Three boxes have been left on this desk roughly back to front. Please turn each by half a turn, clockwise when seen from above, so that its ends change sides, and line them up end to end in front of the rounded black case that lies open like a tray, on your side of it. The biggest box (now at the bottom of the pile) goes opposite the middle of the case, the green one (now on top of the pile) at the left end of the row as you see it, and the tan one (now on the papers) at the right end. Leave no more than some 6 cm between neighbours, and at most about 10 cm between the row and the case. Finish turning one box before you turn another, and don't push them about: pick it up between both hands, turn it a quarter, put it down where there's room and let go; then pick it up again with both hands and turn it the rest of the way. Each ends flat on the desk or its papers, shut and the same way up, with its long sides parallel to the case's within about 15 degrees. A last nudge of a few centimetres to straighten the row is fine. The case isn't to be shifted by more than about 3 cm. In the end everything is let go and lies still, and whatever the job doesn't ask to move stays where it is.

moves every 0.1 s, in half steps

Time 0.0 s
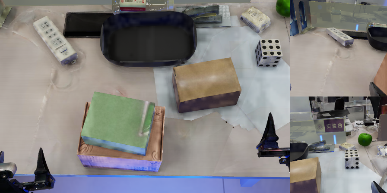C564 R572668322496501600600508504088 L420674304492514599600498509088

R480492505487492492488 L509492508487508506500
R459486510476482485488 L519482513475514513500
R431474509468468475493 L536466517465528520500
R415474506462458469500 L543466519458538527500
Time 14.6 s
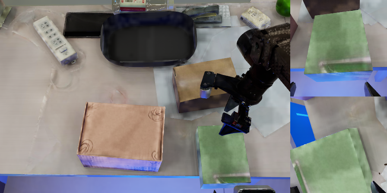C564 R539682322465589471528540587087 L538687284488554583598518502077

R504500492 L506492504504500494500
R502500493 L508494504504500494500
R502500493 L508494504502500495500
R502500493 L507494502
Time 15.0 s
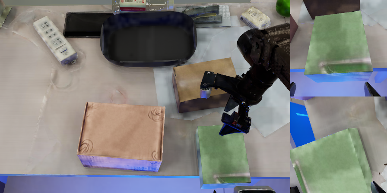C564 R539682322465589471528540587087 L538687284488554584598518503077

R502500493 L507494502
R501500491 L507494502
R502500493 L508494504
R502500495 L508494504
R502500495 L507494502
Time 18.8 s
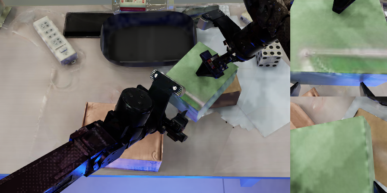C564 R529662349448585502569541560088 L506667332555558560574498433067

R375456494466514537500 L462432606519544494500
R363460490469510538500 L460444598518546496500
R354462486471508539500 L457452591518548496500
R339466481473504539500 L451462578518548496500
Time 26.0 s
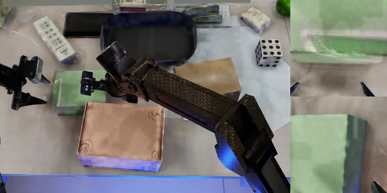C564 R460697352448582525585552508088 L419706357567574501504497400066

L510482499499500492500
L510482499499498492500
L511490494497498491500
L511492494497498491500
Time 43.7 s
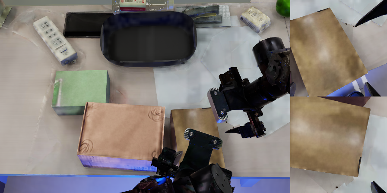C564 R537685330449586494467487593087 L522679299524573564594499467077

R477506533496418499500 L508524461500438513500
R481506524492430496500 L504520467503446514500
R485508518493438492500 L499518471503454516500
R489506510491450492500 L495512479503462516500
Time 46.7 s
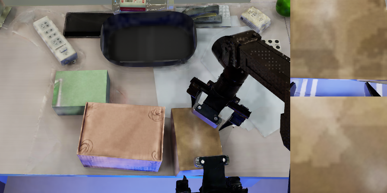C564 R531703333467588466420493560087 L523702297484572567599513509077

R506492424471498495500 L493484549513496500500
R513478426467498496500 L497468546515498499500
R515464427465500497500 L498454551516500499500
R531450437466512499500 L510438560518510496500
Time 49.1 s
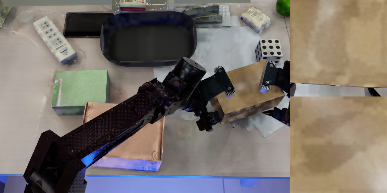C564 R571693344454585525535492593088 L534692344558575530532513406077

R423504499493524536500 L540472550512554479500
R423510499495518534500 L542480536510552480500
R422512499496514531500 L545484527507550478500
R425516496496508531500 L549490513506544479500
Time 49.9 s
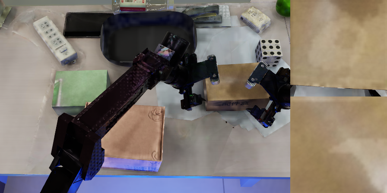C564 R567702348460583538559492580088 L531702358563576514505513401077

R462508488496490520500 L533486480499514484500
R478504491497494516500 L514494485496510489500
R491502492496496512500 L500500487495506491500
R501502496496498508500 L490500491494504496500
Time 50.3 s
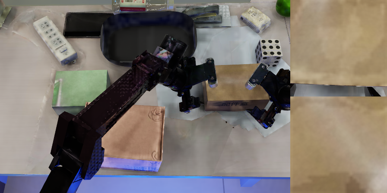C564 R567703348458582538559493580088 L530706356563577510504510401077

R508506497497502503500 L490488501
R513502495 L491474503502502493500
R514500493 L489472499502504493500
R511498490 L496470499502504493500
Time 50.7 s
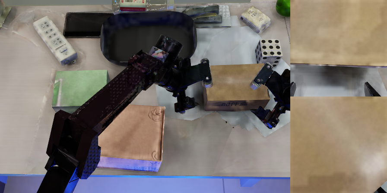C564 R570703348459583539561493579088 L526705356562578510505509401077

R508496491 L496470499504504492500
R508494491 L495474498501506491500
R508494491498496505500 L496472499503506490500
R506494492498496505500 L497472499501506491500
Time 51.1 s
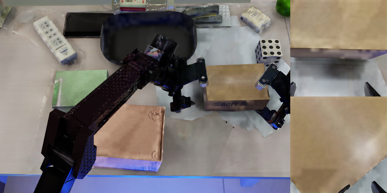C564 R573702347459583538560493580088 L523704356562578510505509401077

R500498494498498505500 L504472499503504490500
R494500496 L509474497501504491500
R492500496 L511476501501504491500
R492500496 L513478500501504491500
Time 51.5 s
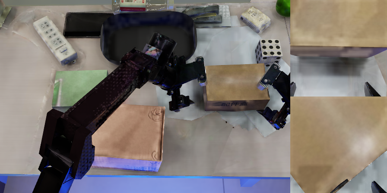C564 R573701347459583538560493580088 L523703356562578511505510401077

R492502496 L510482499501504491500
R492502496498498505500 L509484497501504491500
R492502496498498505500 L510482499501504491500
R492502496498498505500 L513478500501504491500
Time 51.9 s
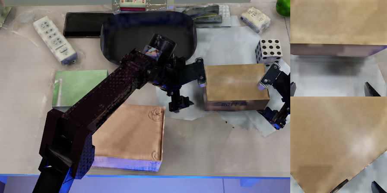C564 R573701347459583538560493580088 L523704356562578510505509401077

R492502496498498505500 L513476500501504491500
R492502496498498505500 L510478499501504491500
R495502498 L509482497501504491500
L510482499501506491500
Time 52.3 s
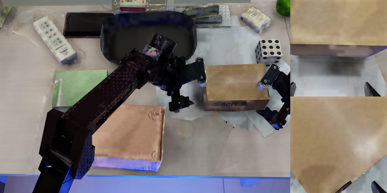C564 R573701346458583537559494580088 L523704356562578510505510401077

L513478500501506491500
L513478500501504491500
L509486497499504492500
L509488497499504492500
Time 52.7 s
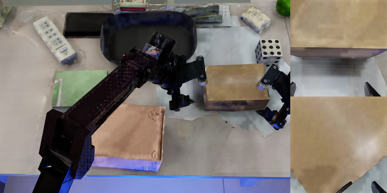C564 R573701346457582537559495580088 L523703356562577511504510401077

L509486497499504492500
L509486497499504492500
R507484489504504499488 L506468481495488498511
R512470479508508499488 L502448468489470504511
R505448465512510498493 L485412450486452507507
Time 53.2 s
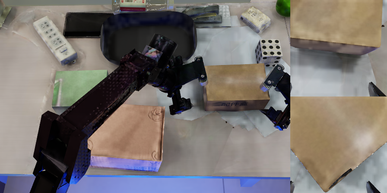C564 R574697344459581542561491578077 L521699352556581515517506402087

R493438456512508498500 L470394432484444508500
R463438453506498500500 L434402425486452507500
R436446454503490501500 L411416425487466506500
R406458454497478503500 L393438427491482505500
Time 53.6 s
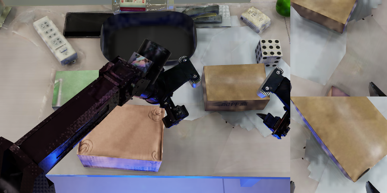C564 R565685336456578545557486581077 L507682337545587522542501409087

R394466456495472504500 L385450429497494503500
R384472457492468503500 L379464431503504501500
R379474461492466503500 L378472434507512502500
R378478464492468503500 L383480436511514501500
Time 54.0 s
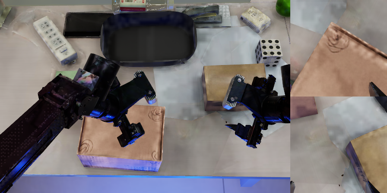C564 R541679328444578529536491593077 L481676324540589524543505410087

R380482465494470502500 L386486439513516502500
R393484471494474502500 L399492446515516501500
R403486476496476501500 L409498451517516501500
R418488482498480501500 L424502458515516501500
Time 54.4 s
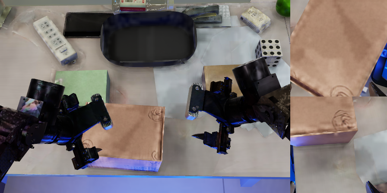C564 R520676321438578514516495599077 L459676314537588529538514409087

R427488485498482501500 L435502465515516501500
R442490490500486500500 L450502473513514500500
R451492491500488500500 L463502477512514498500
R473496496 L485498488507510496500
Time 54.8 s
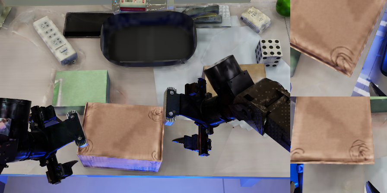C564 R508674318437577506505496600077 L448677309535587534533522408087

R492498501 L503494497504508494500
L513494500502506493500
L513494500502504493500
L513494500502504493500
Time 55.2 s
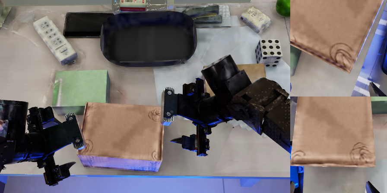C564 R508674318437577506505497600077 L447677308535587534532523408087

L511494502502504493500
L511494502502504493500
L513494502502504493500
L511494502502504493500
L511494502502504493500
L513494502502504493500
L513494502502504493500
L511494502502504493500
R498522501 L511516502502504493500
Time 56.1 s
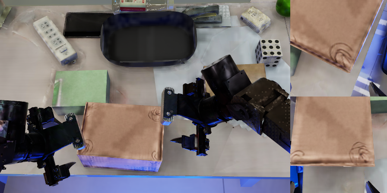C564 R508674318437577507505496600077 L447678308535587534532523408087

R496544499 L512538504502506493500
R494566500 L513556506502506493500
R494576502 L514562510504504492500
R494552502 L514538510506504492500
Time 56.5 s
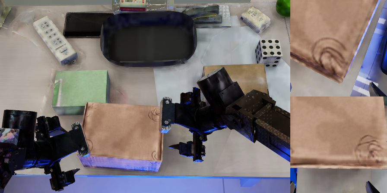C564 R507686318437578506505497600077 L447690308535588532531521407087

R492540503 L519528513508504491500
R488540502 L525530512506504492500
R475534500501500502500 L540522512504504492500
R461512503 L552502516505506490500
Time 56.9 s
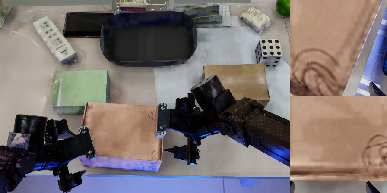C564 R504692318437577507505496600077 L451696309536587532530522407087

R453486505504498511500 L558486510505510484500
R453472505506494519500 L562480502505516477500
R455456498507490521500 L564464497504522475500
R456440494507490521500 L566450494506526473500
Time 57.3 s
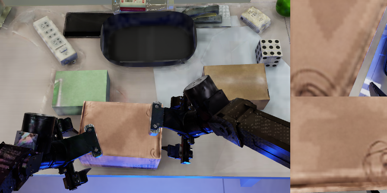C564 R501692320438578510508494599077 L452695310534588534531524408088

R464424470506500523500 L570436482503534472500
R472414450504508524500 L576428470501542472500
R476422436502520525500 L581436464497552473500
R479436433501526523500 L584446461495558474500
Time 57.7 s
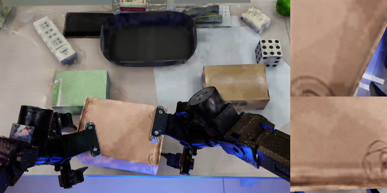C564 R503682312438576521522491597077 L453688309533589530521524405088

R477446440500530523500 L588458466493562473500
R479450450500534523500 L589462470492562469500
R478458459500536523500 L590466473491560467500
R476462466500538523500 L593466475490560465500
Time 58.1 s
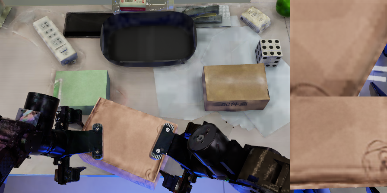C564 R504679301442574534543493590077 L455686309533592519499521402088

R475468475499540522500 L592470479490560465500
R476472481498542520500 L594472478488558464500
R475476488500544519500 L595474480486558465500
R475478494501546516500 L593474481486558465500
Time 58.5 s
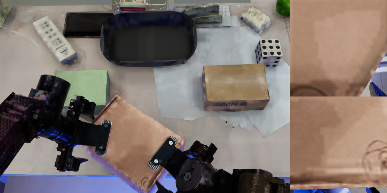C564 R504679294452575545564496577077 L459685313533594509476518405088

R472478499503546516500 L592474484486556465500
R474480505505548515500 L591476482482556466500
R474484511507550514500 L588480480480556467500
R474486515511550513500 L586482479480556467500
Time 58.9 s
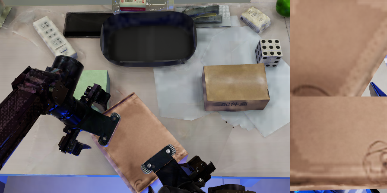C564 R502681290465577553581497559077 L463686320532595499453515413088

R472486522512550511500 L583484478479554469500
R472486531516552509500 L581486479478554472500
R472488535518552509500 L578490475476554474500
R471488539521552506500 L573492471475554475500
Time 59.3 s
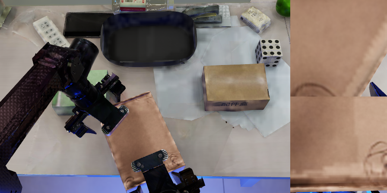C564 R497685289481579558594496535077 L468687328529595490432514428088

R471488546523550505500 L567496467475552477500
R475488551527548504500 L562498464474550479500
R479488556528542503500 L556500460473544482500
R481488557530538500500 L548504456474540486500
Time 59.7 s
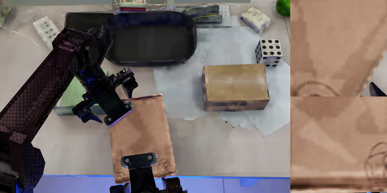C564 R492689289497581559599495511077 L473690334527595483417514446088

R486490560532532500500 L540506450474534486500
R493490560533526497500 L535508448473530488500
R501488559533518497500 L529508442473522490500
R505486559531512498500 L526508438473516490500
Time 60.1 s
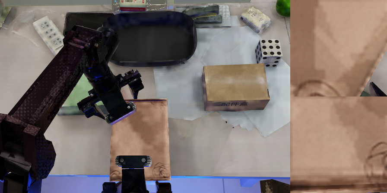C564 R489693289505581559600495499077 L475694336525595480412514455088

R509484550528506497500 L524504452478510491500
R507488540524504496500 L522504465484508491500
R506492525518502496500 L522500484490506491500
R505494513514500497500 L521496499496504489500
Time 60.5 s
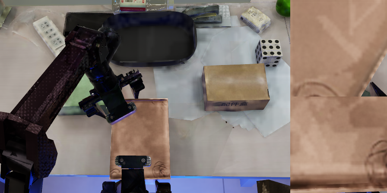C564 R488693290505579561600495498077 L475695337526595480411515457088

R503496503511500496500 L518498509499502490500
R504498499508500497500 L515496512501500489500
R506494494505500496500 L509492514501500491500
R509492490505500496500 L508488516499500492500
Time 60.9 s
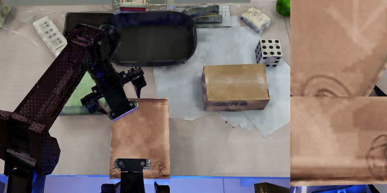C564 R488693288505578562600496498077 L476695340527595482411517458088

R509490489504500494500 L505488513497500492500
R510490492504500494500 L503490508496500493500
R509492495504500494500 L504490505496500493500
R510492492504500494500 L504490505496500493500
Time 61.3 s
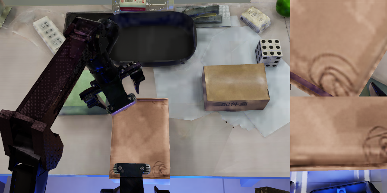C564 R488691285505578562600496498077 L475693343527595482411517457088

R508492491505500496500 L503490508496500493500
R509496497504500494500 L503490503497500492500
R510498503504500494500 L507494496496502493500
R508498506504500494500 L509494495497502492500
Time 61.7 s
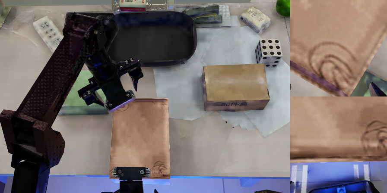C564 R488691284505578562600495498077 L474693344527595482411517457088

R508498506 L511494494497500492500
R508498506 L511496496497500492500
R508498506 L512492498499500492500
R508498506 L512492498499500492500
R508498506 L512492498497500492500
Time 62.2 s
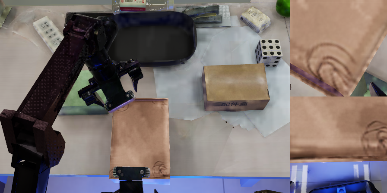C564 R488691284505578562600495498077 L474693344527595481411517457088

R508498506 L512492498497500492500
R506498506 L511494494497500492500
R504500505 L511496494497500492500
R504500505 L511494496497500492500
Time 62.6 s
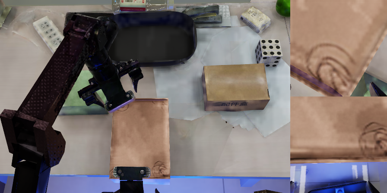C564 R488691284506578563600494498077 L474693344526595481411516457088

R504498505 L512490498499500492500
R504498505 L511492496499500492500
R504500505 L511494496497500492500
R504500505 L512490498499500492500
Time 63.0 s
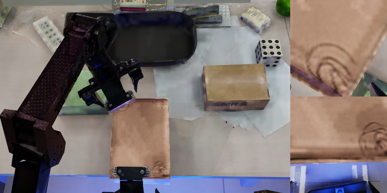C564 R488691284506577563600494498077 L474693344526595481411516457088

R504498505 L512490498499500492500
R501498504 L511492496497500492500
R501498504 L511492496499500492500
R502498506 L511494496497500492500
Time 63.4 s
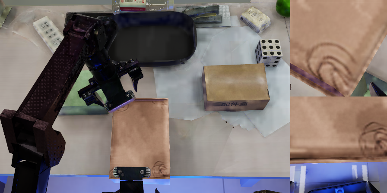C564 R488691284506577563600494498077 L474693344526595481411516457088

R504498505 L511492496499500492500
R503498503 L511490496499500492500
R501498504 L511492496497500492500
R504498505 L512488498499500492500
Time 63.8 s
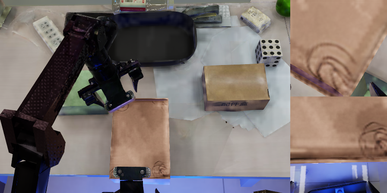C564 R488691284506577563600494498077 L474693344527595481411517457088

R504498505 L511490496499500492500
R501498504 L511494496497500492500
R501498504 L512490498499500492500
R504498505 L512490498499500492500
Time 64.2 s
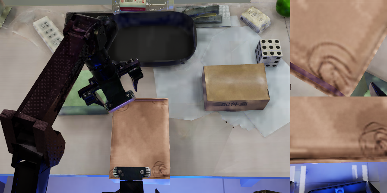C564 R488691284506577563600494498077 L474693344527595481411517457088

R504498505 L511492496497500492500
R504498505 L511492496497500492500
R502498506 L511494496497500492500
R501498504 L511496494497500492500
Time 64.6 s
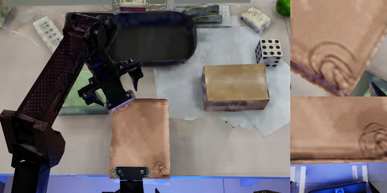C564 R488691284506577563600494498077 L474693344527595482411517457088

R503498503 L511496494497500492500
R503500503 L511494496497500492500
L510490499499500492500
L510492499499500492500
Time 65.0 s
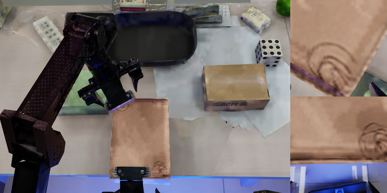C564 R488691284506577563600494498077 L474693344526595481411517457088

L511494496497500492500
L511492496497500492500
L511492496497500492500
L511494496497500492500
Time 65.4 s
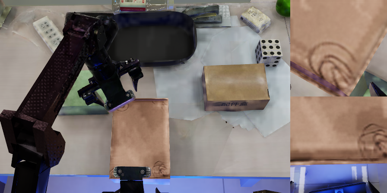C564 R489691285506577564600493498077 L474693344527595482411517457088

L511496496497500492500
L511496496497500492500
R506484494499488496511 L496484495499484485488
R511468488497476492511 L481472494502466480488
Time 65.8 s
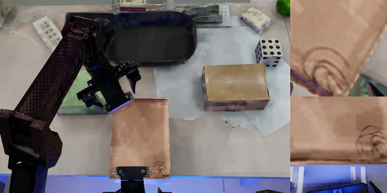C564 R490689284505577564600492502083 L473693342529594482414517453080

R514452487494458489507 L469450496507444472493
R520448489492446484500 L470440493510432467500
R521452499487434479500 L479438482507424464500
R520458508483424476500 L485438475505418465500
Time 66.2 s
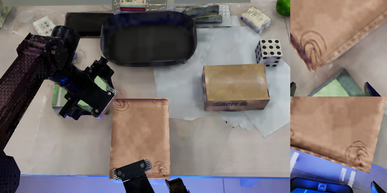C564 R494679284492580559592483535087 L464684338545589502445530422077

R520468527483418476500 L493440462499416466500
R519474538484412478500 L499444454497414467500
R518480553487408481500 L510456444494414470500
R515482563490404484500 L516462442493416473500
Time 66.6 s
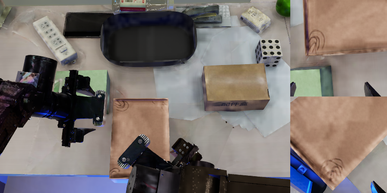C564 R501674295478587543561478576087 L462676326548583527497532405077

R512486572495402487500 L523472437490416476500
R511490576499400492500 L525478437488414479500
R506494580503398497500 L533484436488414477500
R500494580504398501500 L538486437490416476500
